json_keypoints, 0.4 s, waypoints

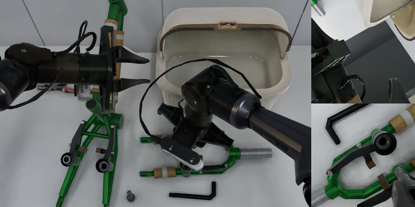R 333 -39 153, 7 7 -100, 49 87 10, 19. L 409 61 309, 26 -86 -44, 87 2 49, 33. Camera -13 -8 852, 54 6 -84, 3 -100 -5
{"right": {"points": [325.4, -47.3, 272.2, 323.8, -55.7, 150.9, 342.9, -21.4, 154.6]}, "left": {"points": [377.6, 163.7, 361.7, 432.4, 61.0, 322.3, 386.1, 60.2, 296.0]}}

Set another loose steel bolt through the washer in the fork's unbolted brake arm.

{"right": {"points": [320.0, -41.0, 258.5, 317.6, -45.5, 138.2, 326.8, -27.8, 139.1]}, "left": {"points": [377.8, 163.7, 362.0, 432.8, 61.0, 322.8, 386.1, 60.1, 296.3]}}
